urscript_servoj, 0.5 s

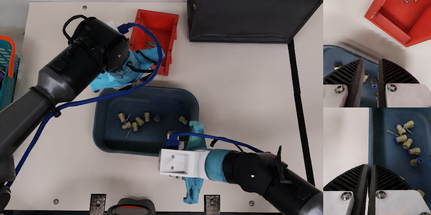R joints 38 73 -31 48 28 -87, 172 -33 69, 17 59 -79, 99 -8 15, 3. L joints -37 110 -93 0 67 -61, 348 38 100, 17 -12 -98, 41 -89 18, 18. Camera 110 -25 691, 28 0 -96, 1 -100 0
servoj([0.6684, 1.2794, -0.5386, 0.8394, 0.4911, -1.5179]) # right
rq_move(246) # right
servoj([-0.6425, 1.9125, -1.6272, 0.0030, 1.1629, -1.0634]) # left
rq_move(205) # left

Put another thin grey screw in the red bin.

servoj([0.6673, 1.2833, -0.5382, 0.8327, 0.4953, -1.5140]) # right
rq_move(255) # right
servoj([-0.7810, 1.7691, -1.2637, 0.0084, 1.1743, -0.5278]) # left
rq_move(202) # left
